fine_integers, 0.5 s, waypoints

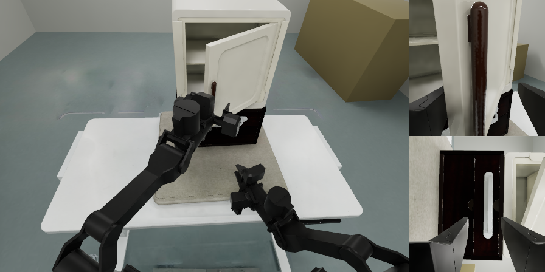R 330 -57 177, 89 44 -4, 3 2 100, 34. L 416 28 391, 90 -44 0, -44 -90 -1, 66. Camera -101 74 778, 70 -2 -71, 0 -100 3
33030,-5662,17720,9661,15750,15113,3416,41570,2789,39143,19682,-4607,19741,6566

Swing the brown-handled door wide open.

33032,-5702,17631,9716,15669,15130,3590,39211,300,39065,19632,-4615,19729,6262
